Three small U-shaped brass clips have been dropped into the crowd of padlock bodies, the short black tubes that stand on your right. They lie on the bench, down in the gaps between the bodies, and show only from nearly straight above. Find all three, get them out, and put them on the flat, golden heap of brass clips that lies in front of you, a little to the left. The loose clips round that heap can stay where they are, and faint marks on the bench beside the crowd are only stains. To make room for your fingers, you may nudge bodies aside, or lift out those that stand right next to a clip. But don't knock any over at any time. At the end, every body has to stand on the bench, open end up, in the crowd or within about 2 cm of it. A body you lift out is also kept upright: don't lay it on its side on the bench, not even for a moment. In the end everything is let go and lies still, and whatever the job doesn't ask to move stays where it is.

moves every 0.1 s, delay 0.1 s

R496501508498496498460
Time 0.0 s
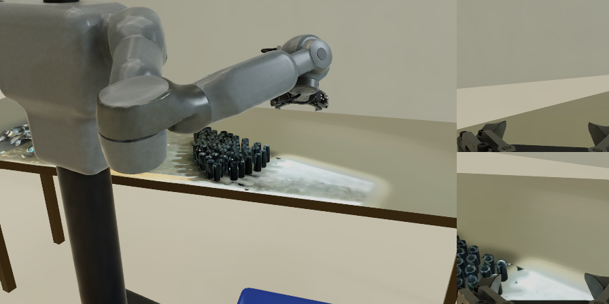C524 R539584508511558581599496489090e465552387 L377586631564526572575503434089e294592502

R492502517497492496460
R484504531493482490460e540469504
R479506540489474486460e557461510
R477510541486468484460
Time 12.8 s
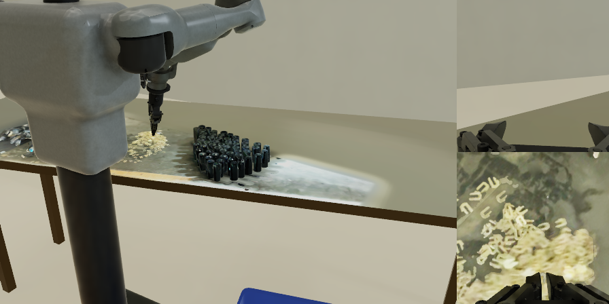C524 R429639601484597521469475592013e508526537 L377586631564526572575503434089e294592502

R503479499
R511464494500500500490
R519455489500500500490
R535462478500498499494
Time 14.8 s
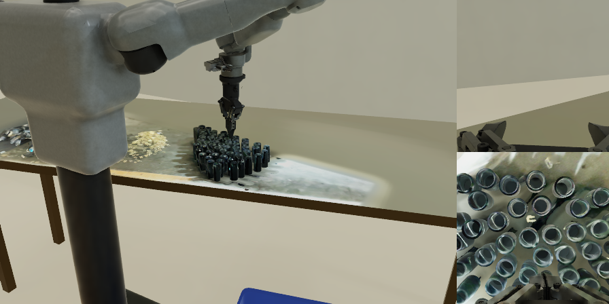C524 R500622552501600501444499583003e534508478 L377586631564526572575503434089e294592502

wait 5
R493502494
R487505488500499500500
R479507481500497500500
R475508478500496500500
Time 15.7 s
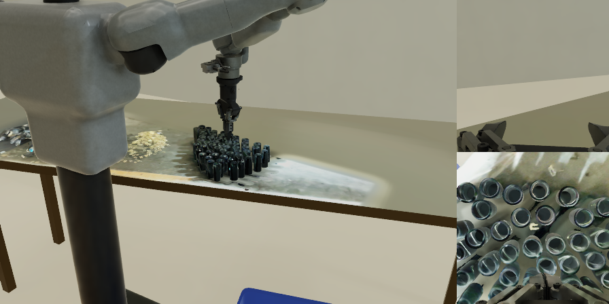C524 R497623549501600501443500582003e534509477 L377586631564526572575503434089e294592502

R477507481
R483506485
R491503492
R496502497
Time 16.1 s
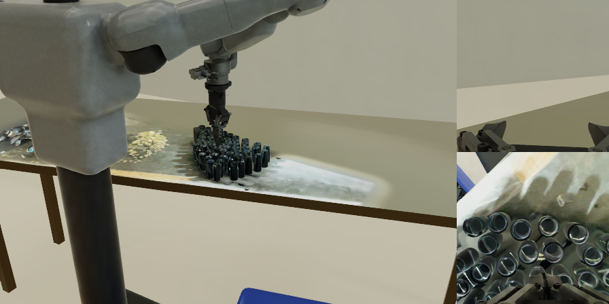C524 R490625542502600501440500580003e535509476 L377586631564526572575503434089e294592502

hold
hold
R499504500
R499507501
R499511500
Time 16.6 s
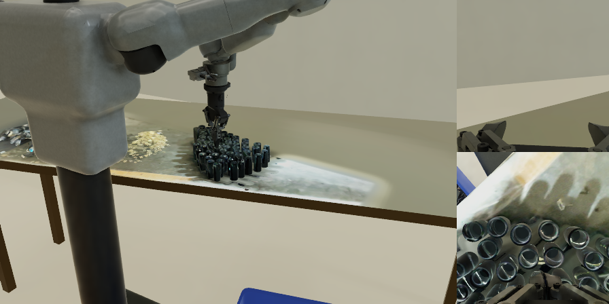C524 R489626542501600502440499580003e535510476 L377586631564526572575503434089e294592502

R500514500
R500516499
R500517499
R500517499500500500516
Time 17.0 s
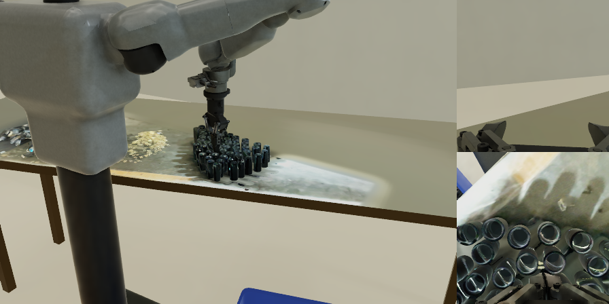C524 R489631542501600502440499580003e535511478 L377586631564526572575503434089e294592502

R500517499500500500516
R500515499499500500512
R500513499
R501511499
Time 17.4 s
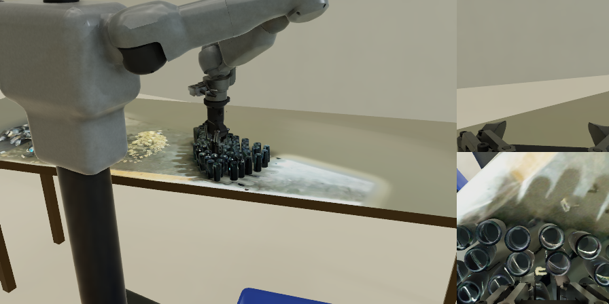C524 R489637542501600502440499580018e535513481 L377586631564526572575503434089e294592502

R501509499
R500507500
R500507500
R500506500
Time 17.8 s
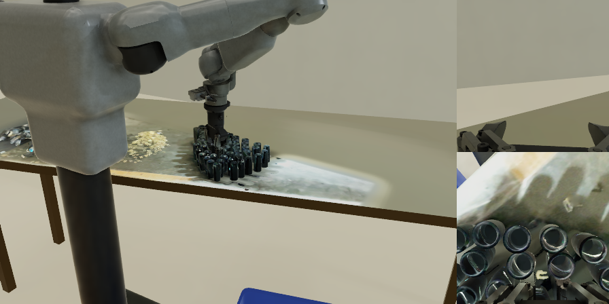C524 R489640542501600501440499580019e535514483 L377586631564526572575503434089e294592502

R500506499
R500504500
R500503500
R500503500500500500480
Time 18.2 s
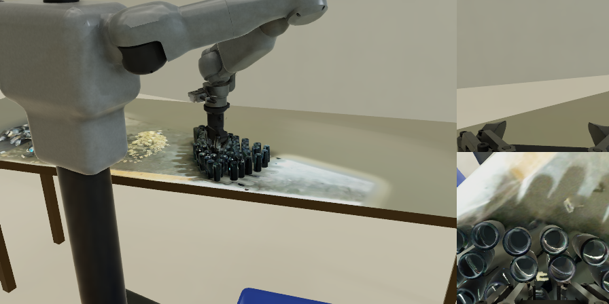C524 R489641542501600501440500580019e535515484 L377586631564526572575503434089e294592502

R500503500500500500480
R500503499500500500489
R500503499500500500489
R500502499500500500489
R500502499
R500503499
R500501500
R500499500
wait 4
R501490500
R501480500
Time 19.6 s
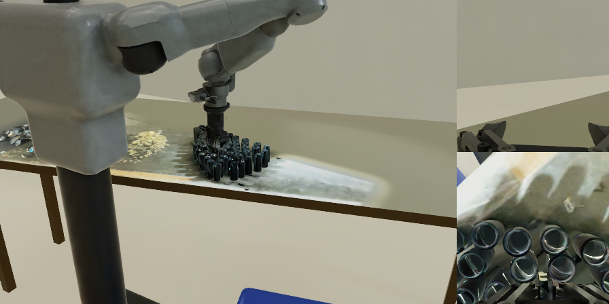C524 R489640542502600501440500580012e535514483 L377586631564526572575503434089e294592502

R500472502
R499469503
R499468504
R499468505
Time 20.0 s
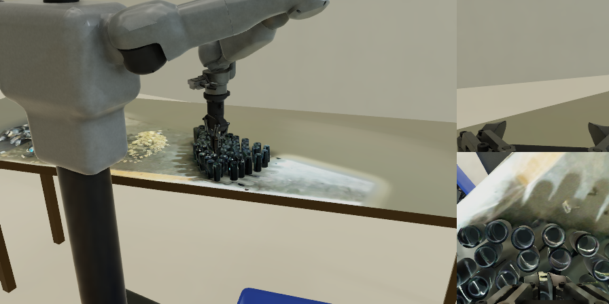C524 R489630541501600500440501580012e535511479 L377586631564526572575503434089e294592502

R491473519502501501490
R483477533
R470487546503503501490
R458497552504505503490
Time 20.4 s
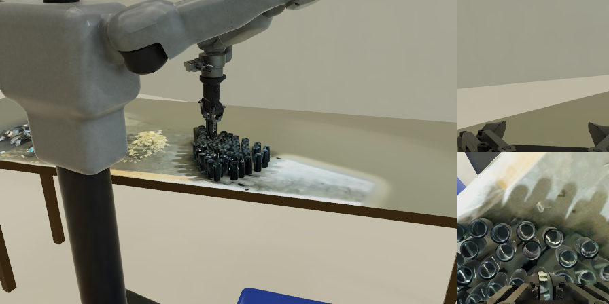C524 R484620550500600502443498582012e533507483 L377586631564526572575503434089e294592502

R446503550504506505490
R441504547505507506490
R437504545505507506490
R436504544505508507490
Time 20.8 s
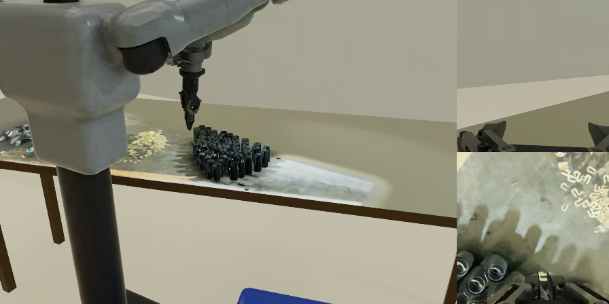C524 R463620569493599510454488588012e526507505 L377586631564526572575503434089e294592502

R439504546505508507490e479520549
R444506547505507506490
R453515544504505505490
R461524539502504504490
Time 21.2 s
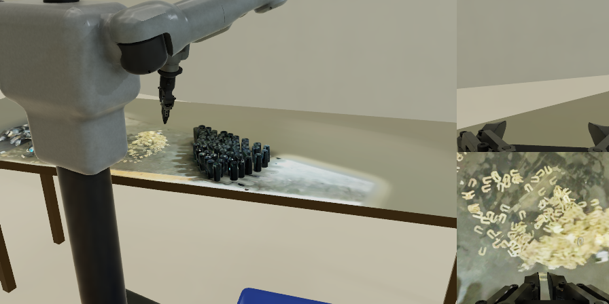C524 R441622588486597519466477591012e518513523 L377586631564526572575503434089e294592502

R475534526
R484538516e481519524
R493533505e488513515
R498525501
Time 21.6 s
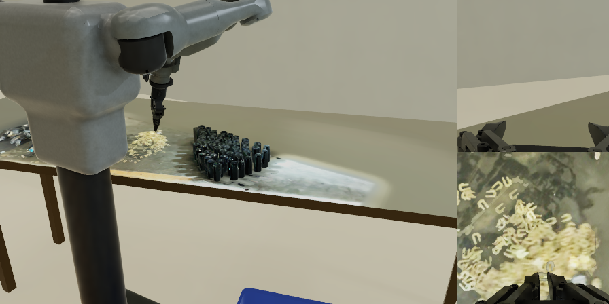C524 R432634598484597521470475592011e511522534 L377586631564526572575503434089e294592502

R499513500
R499506500
hold
hold
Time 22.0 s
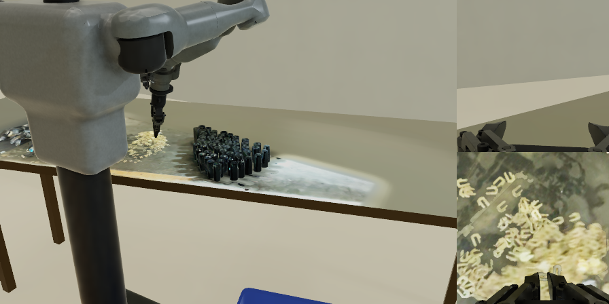C524 R432639598484597520470476592011e510524535 L377586631564526572575503434089e294592502

R499499500501500500514
R499498500501500500508
R500489499500499500506
R503479500
R512465499500500500487
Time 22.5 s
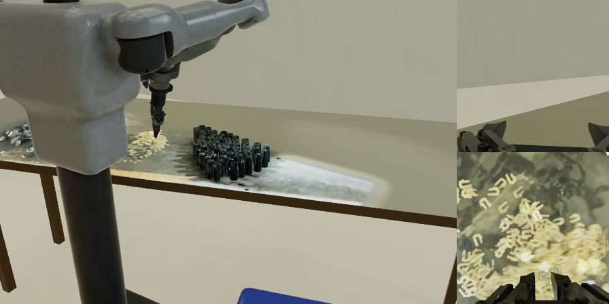C524 R432636597484597520469476592019e510522534 L377586631564526572575503434089e294592502

R521456496500500499487
R541463494499500498492e516466471
R555474490498499497500e519470466
R570489486496499494500
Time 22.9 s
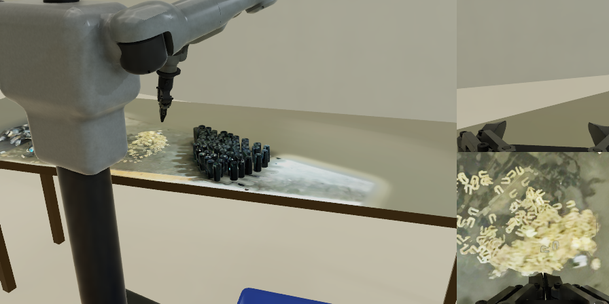C524 R443623594485597517467478592004e515512527 L377586631564526572575503434089e294592502

R572496485495499493500
R573500485494499493500
R572500485494499493500
R569500486495499494500
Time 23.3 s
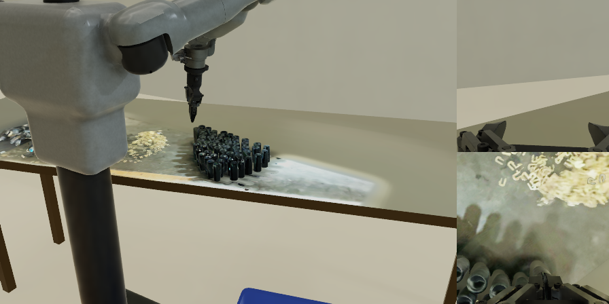C524 R470621588494599509461489592004e521506515 L377586631564526572575503434089e294592502

R564500487495499495500
R554500489496500496500
R545500491498501497500e510505483
R532500494e509505486
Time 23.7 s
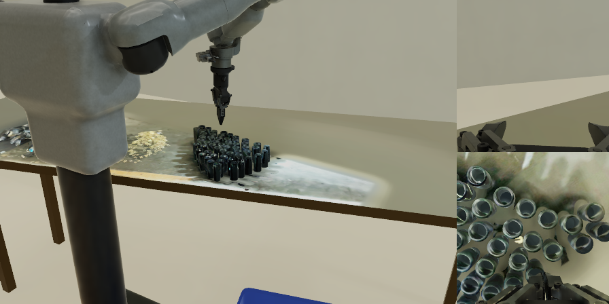C524 R493622583501600502458498591004e525505508 L377586631564526572575503434089e294592502

R522500495
R511500497
R505500499
hold
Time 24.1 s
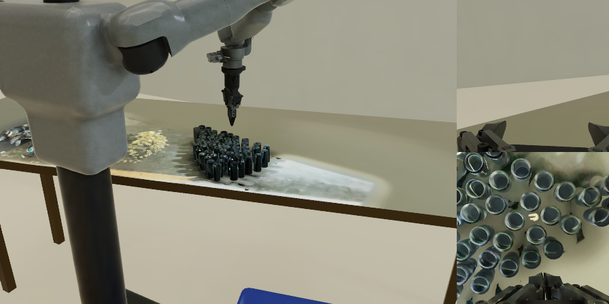C524 R500622581501600502459499591004e527507504 L377586631564526572575503434089e294592502

hold
R492502497500497500508
R483504494500494500508
R471506490499489500506
R465507489499486500500
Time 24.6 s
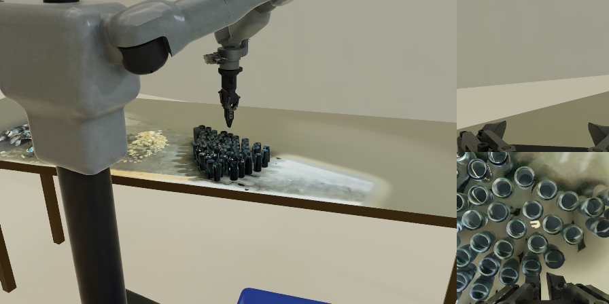C524 R497623580501600502455499589011e527506505 L377586631564526572575503434089e294592502

R468506491500489500500
R476505492500493500500
R487508495500497500500
R494511498
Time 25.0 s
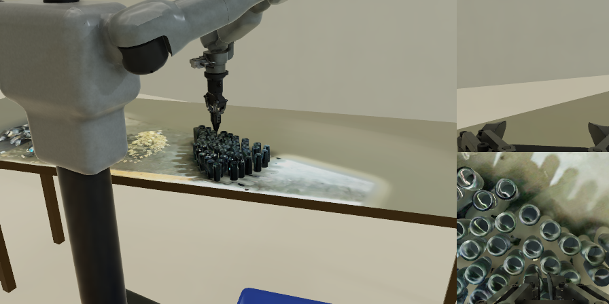C524 R487625577501600502444499583011e525506507 L377586631564526572575503434089e294592502

R498514499
R499515499
R500513499
R500510499
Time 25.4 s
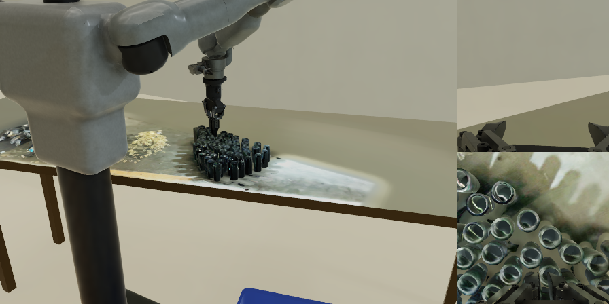C524 R486630576501600502443499582011e525508509 L377586631564526572575503434089e294592502

R500506500
R499503500
R499501500500500500488
R500500500500500500488
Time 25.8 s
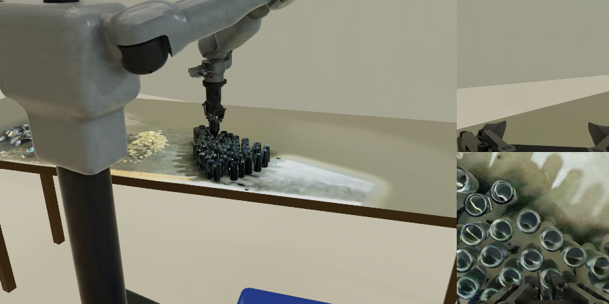C524 R486632576501600502443499582009e525509510 L377586631564526572575503434089e294592502

R500500500500500500494
hold
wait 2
R496499502
R493499505
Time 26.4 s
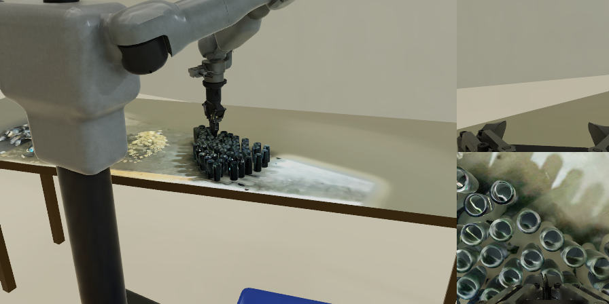C524 R486632576501600502443499582004e525509510 L377586631564526572575503434089e294592502

R492499506
R493500506
R496501503
R498501501
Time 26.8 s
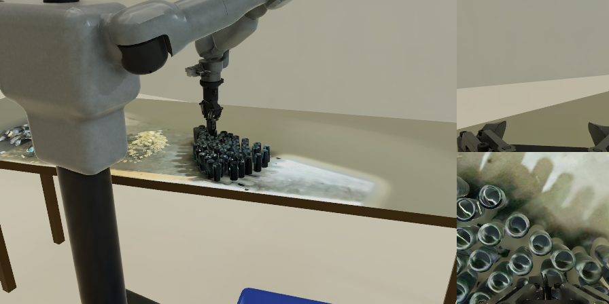C524 R483631578501600502443499582004e524509512 L377586631564526572575503434089e294592502

R500498501500500500514
R500495501500500500509
R500486500500500500507
R499479501
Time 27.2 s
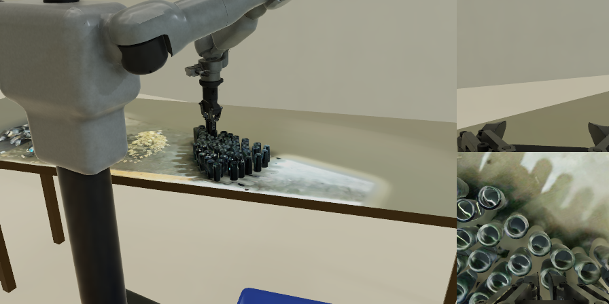C524 R483630578501600502443499582013e524509512 L377586631564526572575503434089e294592502

R504484495500502500500
R509493487500503500500
R514497478500507500500
R517497473500510500500
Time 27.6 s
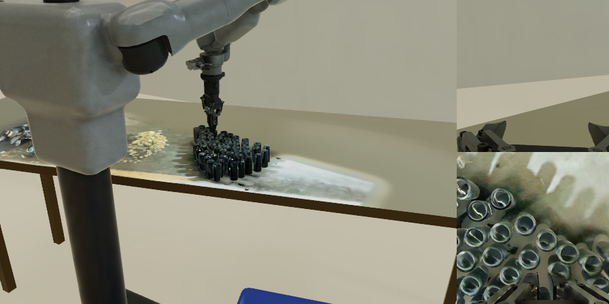C524 R485626575502600502446499584013e525506507 L377586631564526572575503434089e294592502

R514497477500508501500
R511498482500505501500
R506498491
R502499497
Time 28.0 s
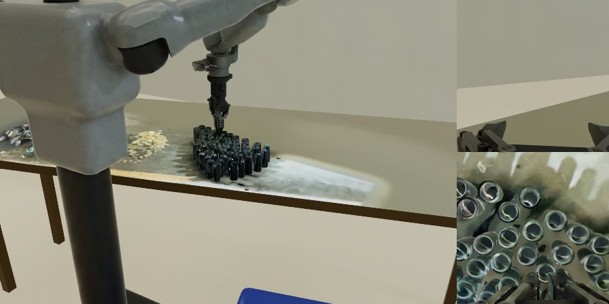C524 R490625567501600502454499589013e529506499 L377586631564526572575503434089e294592502

hold
hold
R500504499
R500509499
R500513498
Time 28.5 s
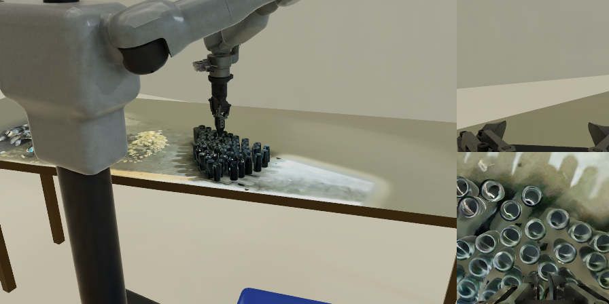C524 R491626567501600502455499589013e529506498 L377586631564526572575503434089e294592502

R500515498
R500512499
R500510499
R500506500
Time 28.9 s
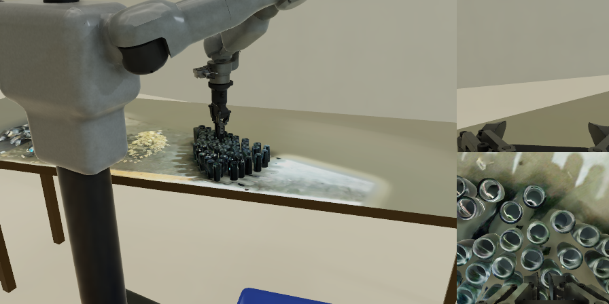C524 R490631567501600502454499589013e530508499 L377586631564526572575503434089e294592502

R500503500
R500500501500501499487
R501499501500501500487
R499500500500500500493
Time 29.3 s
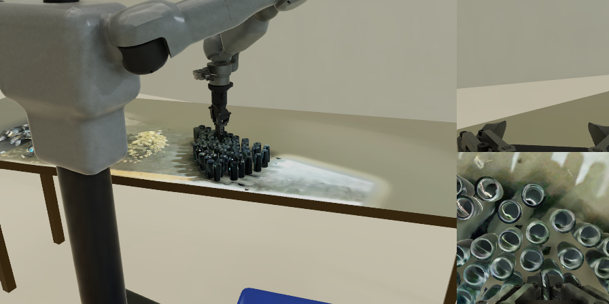C524 R491632567502600502455499589005e529509500 L377586631564526572575503434089e294592502

hold
hold
hold
hold
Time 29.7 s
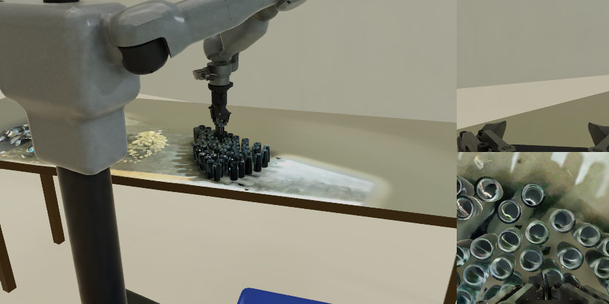C524 R491631567502600502455499589004e529509500 L377586631564526572575503434089e294592502

R501499497
R503499494
R505499493
R505500493
R503500496
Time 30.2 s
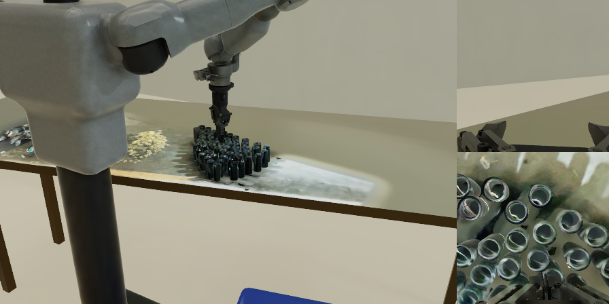C524 R491631565502600502455499589004e530509498 L377586631564526572575503434089e294592502

R501500498
R500498499500500500514
R501495499500500500509
R501486500500500500507
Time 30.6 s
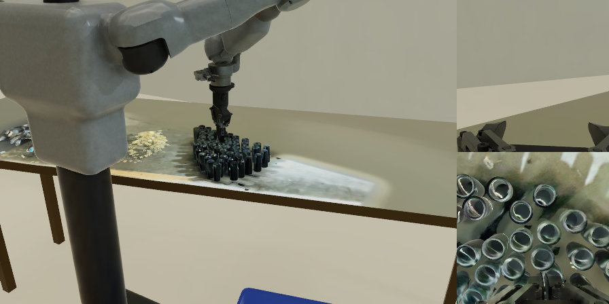C524 R492631564502600502455499589009e530508497 L377586631564526572575503434089e294592502

R500480500
R497484508500500500494
R495493513500500500494
R492497519
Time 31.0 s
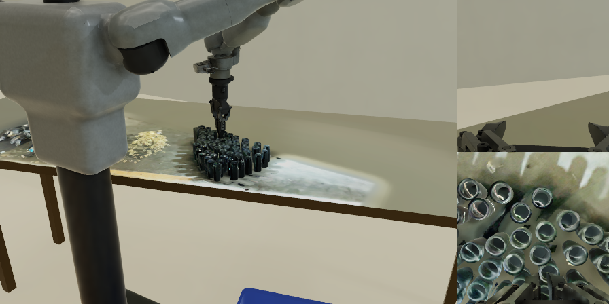C524 R491626565502600501455500589008e530506497 L377586631564526572575503434089e294592502

R489498521
R491498519
R493499515
R497500508
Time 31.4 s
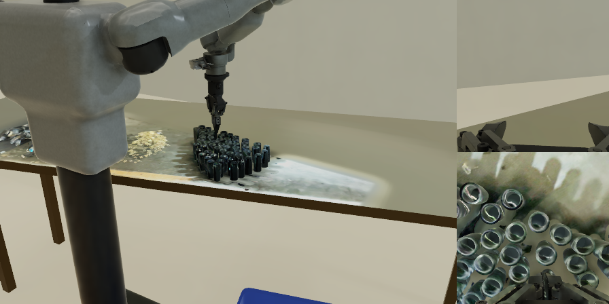C524 R487625573502600501455499589005e527506504 L377586631564526572575503434089e294592502

R499500503
hold
hold
R500504500
R500508500
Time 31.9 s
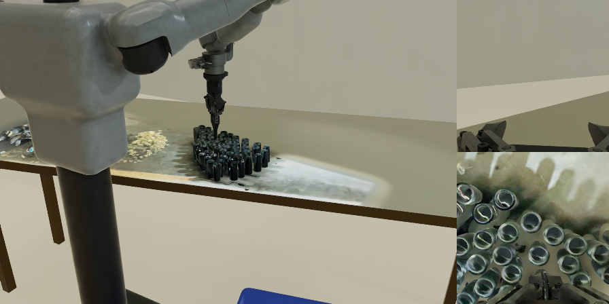C524 R487625574502600501455500589005e526506506 L377586631564526572575503434089e294592502

R500511500
R501513499
R501516499
R501517499
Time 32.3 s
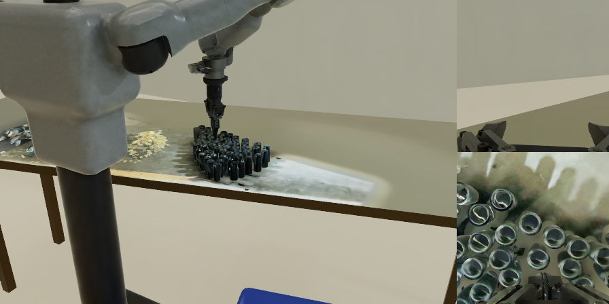C524 R487629574502600501455499589005e526508507 L377586631564526572575503434089e294592502

R500518499500500500515
R500517499500500500515
R500515499500500500510
R501513500
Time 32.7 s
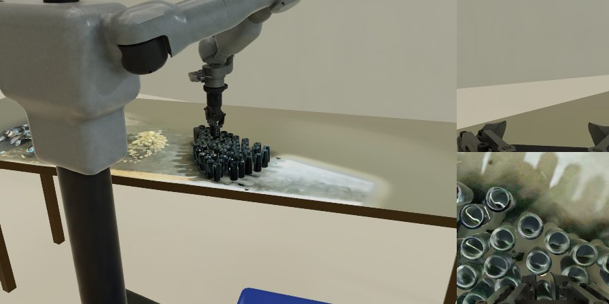C524 R486636574501600502455499589018e526511509 L377586631564526572575503434089e294592502

R501510499
R501509499
R501507500
R501506500
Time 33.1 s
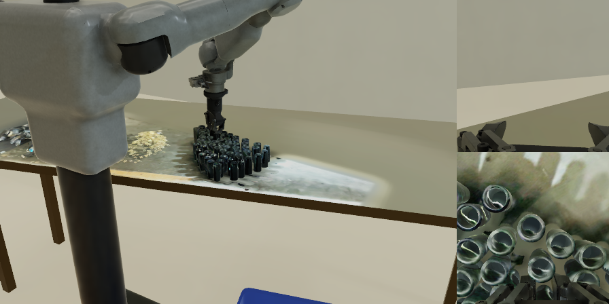C524 R486639574501600502455499589019e526513510 L377586631564526572575503434089e294592502

R501506500
R500506499
R500504499
R500503499
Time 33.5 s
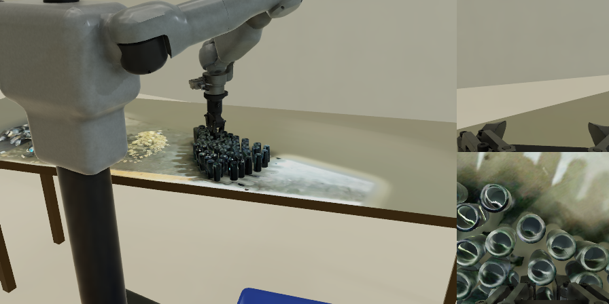C524 R487641574501600502455499589019e526514511 L377586631564526572575503434089e294592502

R500503499500500500481
R500503499500500500481
R500503499499500500488
R500502499499500500488
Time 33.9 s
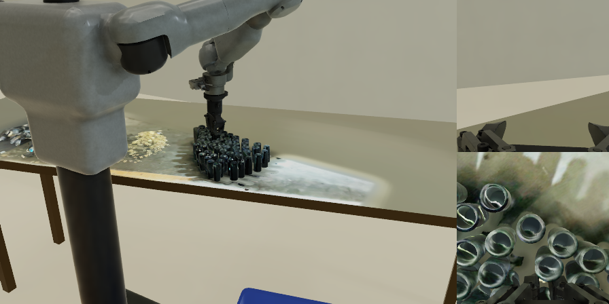C524 R487641574502600502455499589012e526514511 L377586631564526572575503434089e294592502

R501500500500500500488
R501499500
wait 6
R500490500
R500481500
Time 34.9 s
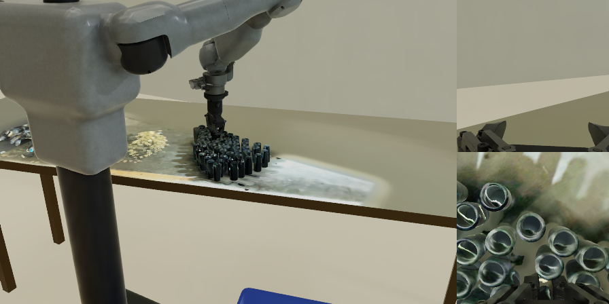C524 R487640574502600501455500589012e526513510 L377586631564526572575503434089e294592502

R500473501
R499471501
R499470502
R499470502
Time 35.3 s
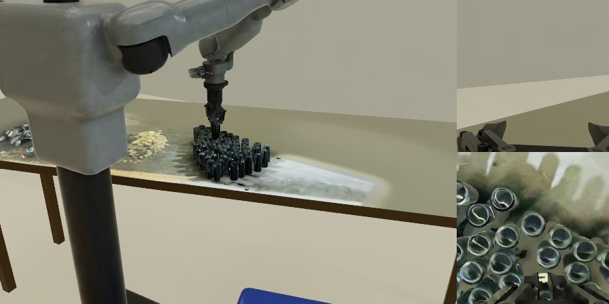C524 R487631573502600501455500589012e526509507 L377586631564526572575503434089e294592502

R488472506501501501490
R475475510502501502490
R456485512504502503490
R443494511505503505490
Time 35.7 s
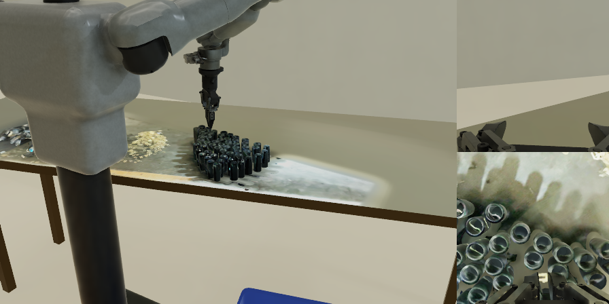C524 R480621576500600503457497590012e525505507 L377586631564526572575503434089e294592502

R432501512506502507490
R429504515506503507490
R432507519506503507490e487520533
R436509523506502507490e485522534
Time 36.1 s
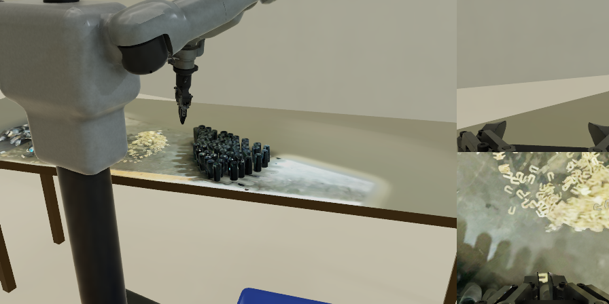C524 R455620583492599514464484592012e521508516 L377586631564526572575503434089e294592502

R447518523504502506490
R458526524503502505490
R474534517501501503490
R484537509e486519521
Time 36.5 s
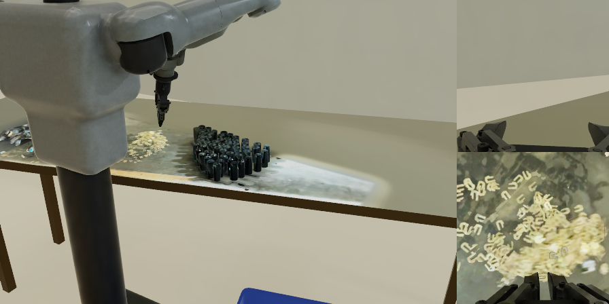C524 R437628593485597521469475592012e515516528 L377586631564526572575503434089e294592502

R493531503e489511514
R497523499
R499512499
R500505499
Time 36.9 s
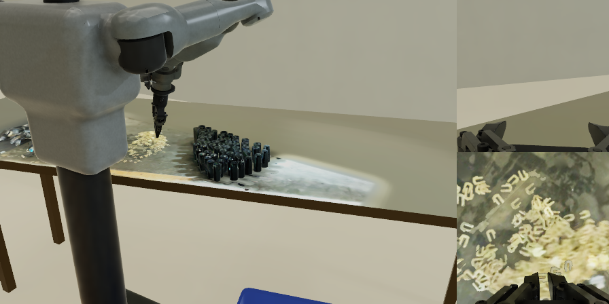C524 R434638594484597520469476592012e512521533 L377586631564526572575503434089e294592502

hold
hold
R500500500500501500514
R500499500500501500508
R500489500500500500506
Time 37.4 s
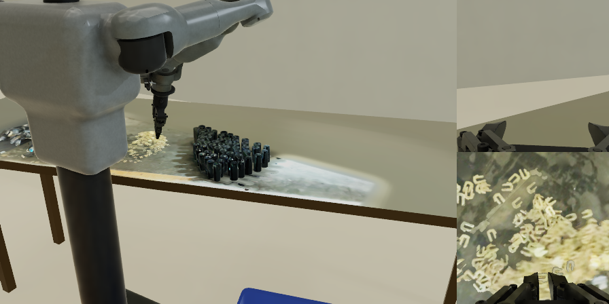C524 R434638594485597520469476592017e512521533 L377586631564526572575503434089e294592502

R500478500
R507461499500498499500
R514450497499496498500
R532446496498492496514e506453474
